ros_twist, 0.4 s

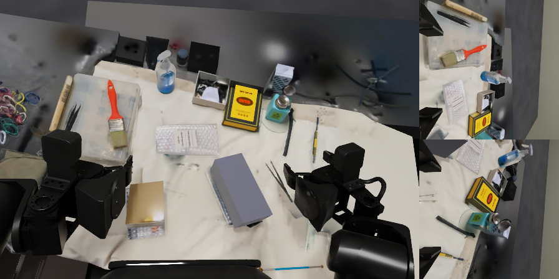R 358 -327 135, 76 23 -60, 28 -96 0, 105. L 354 131 201, 76 -25 -61, -24 -97 10, 105. Camera 150 6 846, 33 -14 -93, -4 -99 13

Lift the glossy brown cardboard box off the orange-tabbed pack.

right_twist: {linear: {x: 0.000, y: 0.000, z: 0.000}, angular: {x: 0.00, y: 0.00, z: 0.00}}
right_gripper: {position: 0.105}
left_twist: {linear: {x: -0.105, y: -0.165, z: 0.014}, angular: {x: -0.17, y: 0.65, z: -0.29}}
left_gripper: {position: 0.105}
